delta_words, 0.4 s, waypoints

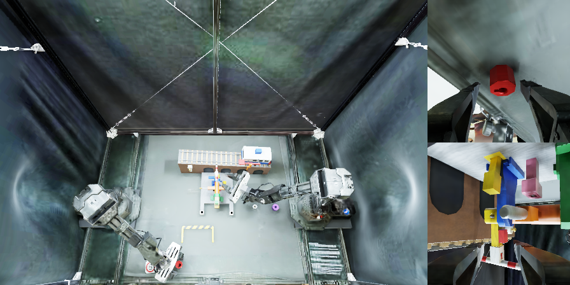R 45 1102 345, -80 36 48, -52 1 -86, 35. L -153 1202 -24, 24 96 -12, 42 1 91, 48. Camera 1228, 0 90 44, 100 0 0

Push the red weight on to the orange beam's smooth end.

R right 0 open 1 L left 3 down 7 away 5 ccw 1 open 1
